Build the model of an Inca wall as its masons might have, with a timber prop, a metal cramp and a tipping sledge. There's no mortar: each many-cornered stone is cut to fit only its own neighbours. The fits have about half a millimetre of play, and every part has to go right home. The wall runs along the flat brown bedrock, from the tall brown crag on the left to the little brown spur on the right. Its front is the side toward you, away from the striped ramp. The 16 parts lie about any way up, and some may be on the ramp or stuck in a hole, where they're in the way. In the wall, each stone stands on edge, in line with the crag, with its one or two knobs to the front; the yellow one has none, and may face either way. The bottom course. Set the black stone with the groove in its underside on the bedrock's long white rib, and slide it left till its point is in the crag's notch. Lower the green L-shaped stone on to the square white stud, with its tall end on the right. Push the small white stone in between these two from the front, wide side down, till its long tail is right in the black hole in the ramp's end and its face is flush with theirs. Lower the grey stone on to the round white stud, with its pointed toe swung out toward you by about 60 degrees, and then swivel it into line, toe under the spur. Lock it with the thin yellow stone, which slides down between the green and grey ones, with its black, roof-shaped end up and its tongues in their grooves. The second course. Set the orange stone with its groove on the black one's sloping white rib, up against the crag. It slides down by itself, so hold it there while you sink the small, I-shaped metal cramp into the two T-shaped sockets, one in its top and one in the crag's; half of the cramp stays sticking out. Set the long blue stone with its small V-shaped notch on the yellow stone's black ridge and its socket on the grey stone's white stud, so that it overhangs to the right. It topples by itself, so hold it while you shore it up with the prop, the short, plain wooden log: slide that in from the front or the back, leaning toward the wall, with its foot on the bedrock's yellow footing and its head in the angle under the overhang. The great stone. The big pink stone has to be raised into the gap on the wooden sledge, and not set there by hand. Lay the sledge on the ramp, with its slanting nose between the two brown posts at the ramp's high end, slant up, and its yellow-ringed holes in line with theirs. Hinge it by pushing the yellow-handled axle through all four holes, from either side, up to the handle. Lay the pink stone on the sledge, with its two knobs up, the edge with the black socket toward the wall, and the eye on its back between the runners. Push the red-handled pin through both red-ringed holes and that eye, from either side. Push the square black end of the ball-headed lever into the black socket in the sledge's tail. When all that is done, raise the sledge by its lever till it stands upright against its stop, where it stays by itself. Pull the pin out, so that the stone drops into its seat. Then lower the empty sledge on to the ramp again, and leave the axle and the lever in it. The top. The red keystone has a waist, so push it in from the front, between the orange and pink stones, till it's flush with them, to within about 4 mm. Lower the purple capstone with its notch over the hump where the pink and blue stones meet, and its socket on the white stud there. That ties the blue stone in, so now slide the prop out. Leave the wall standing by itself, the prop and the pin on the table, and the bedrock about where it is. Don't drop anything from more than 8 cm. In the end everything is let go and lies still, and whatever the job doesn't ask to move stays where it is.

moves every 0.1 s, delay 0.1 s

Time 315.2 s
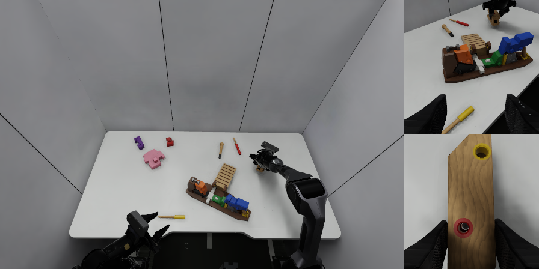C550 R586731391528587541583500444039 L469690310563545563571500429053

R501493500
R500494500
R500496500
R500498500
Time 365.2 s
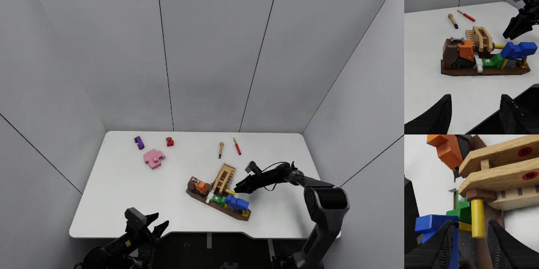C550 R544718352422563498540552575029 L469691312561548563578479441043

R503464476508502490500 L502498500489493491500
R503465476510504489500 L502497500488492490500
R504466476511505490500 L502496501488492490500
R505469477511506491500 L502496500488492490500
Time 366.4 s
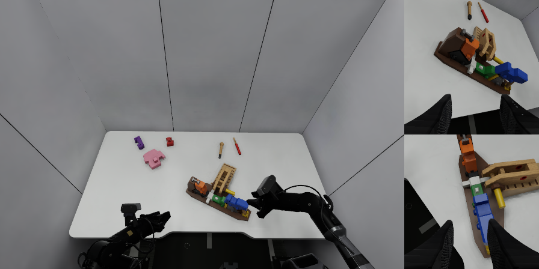C550 R550687327442572538563510577029 L471689315559553562577439479043

R517498475511511502500 L502494504490493490500
R519503476512512505500 L503493506489493489500
R522506476514513507500 L503492508487492488500
R523511477515514511500 L504490512485491486500
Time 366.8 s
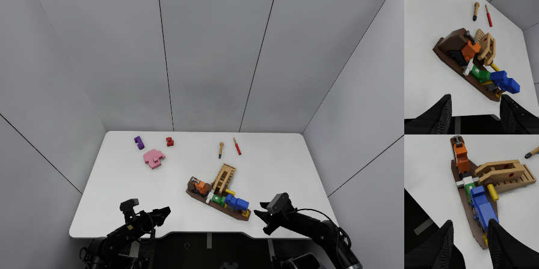C550 R556686317445563555571501571029 L471687318558554561571429495043

R522511481516513513500 L504489514484490485500
R516508492511509510500 L503489517484490484500
R510503499506505506500 L502489519484490484500
R505498504503503503500 L501490522484491485500
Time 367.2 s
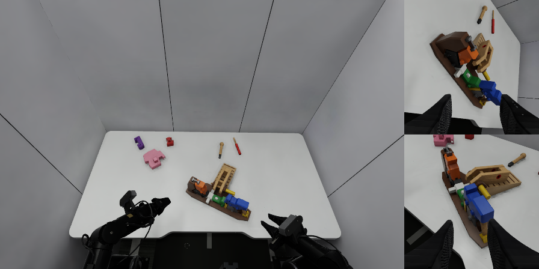C550 R561690310446548569578500562029 L471685323559555559558420518043

R503497504502503502500 L500490525483491485500
R502498503502502501500 L499493529483491485500
R502498503 L498495533482491486500
R501498502 L496497535482491486500
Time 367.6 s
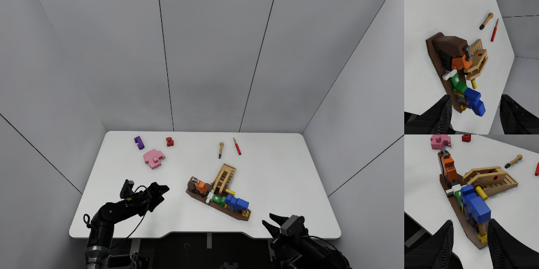C550 R562690310446547570579500561029 L471683332560557556543418537043

L494499537483491486500
L492502537483491485500
L492504537484491485500
L496502524489494489500
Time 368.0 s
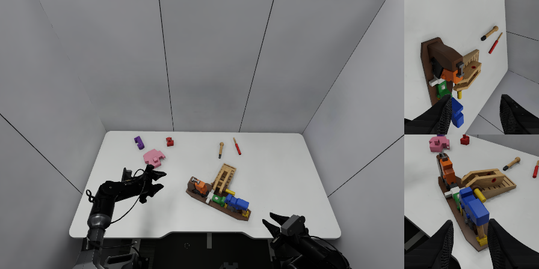C550 R562689311447545571580500560029 L467685347562560552523424561043

L494503523490494490500
L492505527489494489500
L493504522490495490500
L492507523490494489500
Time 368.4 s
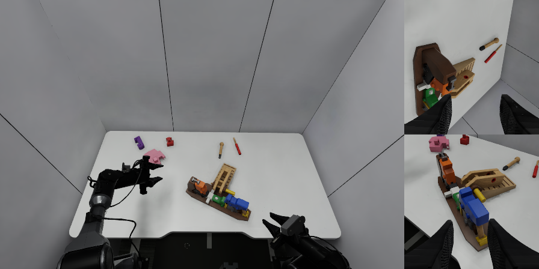C550 R562689311447545571580500560029 L464688357563560550509431572043

L490509526489494488500
L492507522491495489500
L490509522490494489500
L489511524490493488500
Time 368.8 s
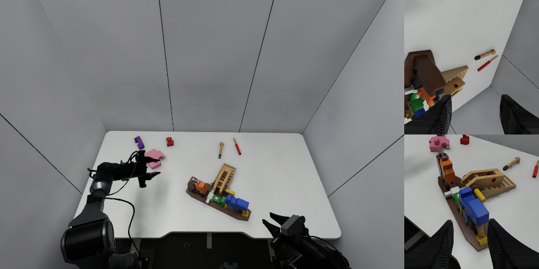C550 R562689311447545571580500560029 L459693366565559548495440580043

L490510521491494489500
L489512521491494489500
L487514522490494488500
L488513520491494488500
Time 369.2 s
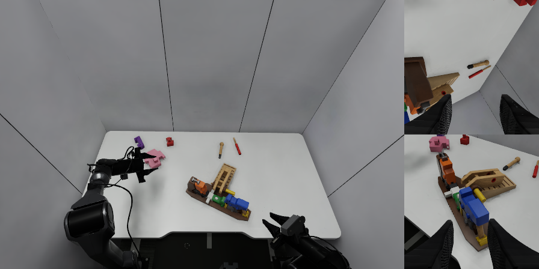C550 R562689311447545571580500560029 L454699375566558548482451585043

L487516519491493488500
L486517520491493487500
L487516518492494488500
L486518517492493488500
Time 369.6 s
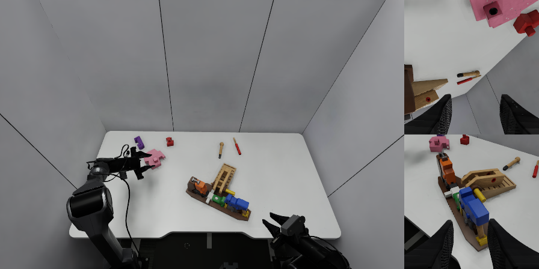C550 R562689311447545571580500560029 L448708382567556548468464587043

L486518516492493488500
L487516514493494488500
L492508510495497491500
L495505507497498492500
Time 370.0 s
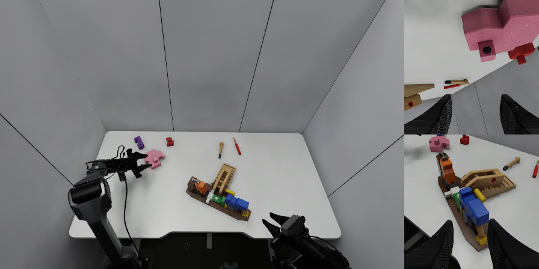C550 R562689311447545571580499560029 L442717388568554549456476587043

L496504506497498493500
L496504505497498493500
L497502504498498493500
L499500503499499494500
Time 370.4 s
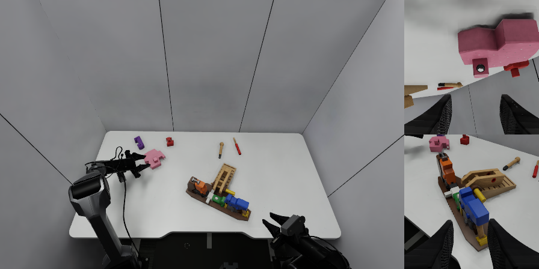C550 R562689311447545571580499560029 L439721390569553550451483586043

L500498503499499494500
L500498503499500495500
L500498503499500495500
L499498503499500495500
